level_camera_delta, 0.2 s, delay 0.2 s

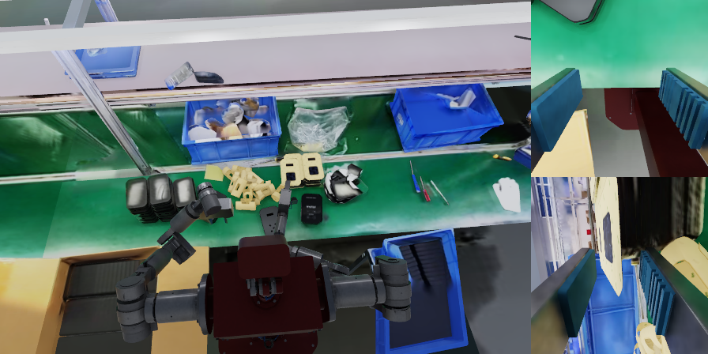R 89 1271 636, 17 26 95, -4 97 -25, 30. L -207 1224 454, 1 100 -1, 100 -1 7, 56. Camera 1376, -1 88 47, 100 1 0

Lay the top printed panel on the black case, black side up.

R498496506499499500478 L500500500500500500501
